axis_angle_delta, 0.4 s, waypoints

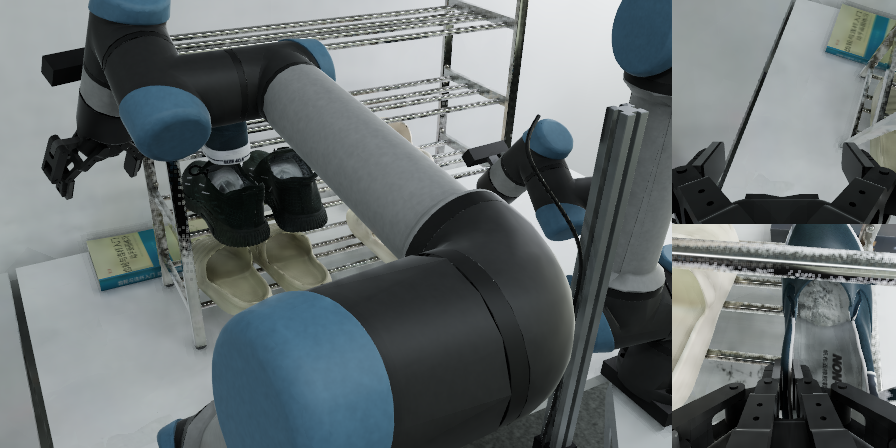R 429 -187 128, 59 10 -80, 14 -99 -2, 6. L 311 493 401, 46 18 -87, 36 -93 0, 85. Camera -544 555 787, 79 -37 -49, -42 -91 0

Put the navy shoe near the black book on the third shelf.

right position: 0.1 0.0 1.4; gripper: 0.0
left position: 0.0 0.0 0.0; rotation: -0.05 -0.71 0.70 0.1; gripper: 8.5
